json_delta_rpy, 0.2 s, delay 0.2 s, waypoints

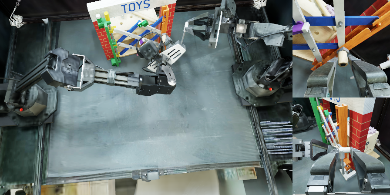R 170 -167 214, 33 93 -16, 94 -34 -5, 22. L 160 -88 149, 97 -7 -25, 13 -70 71, 19. Camera -290 14 818, 32 -2 -95, -8 -100 -1

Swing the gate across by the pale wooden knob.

{"right": {"position": {"x": -0.6, "y": 0.3, "z": -0.3}, "rotation": {"roll": -0.1, "pitch": 0.0, "yaw": -0.2}, "grip": 0.19}, "left": {"position": {"x": 0.0, "y": 0.1, "z": 1.0}, "rotation": {"roll": -0.1, "pitch": 0.0, "yaw": 0.0}, "grip": 0.60}}
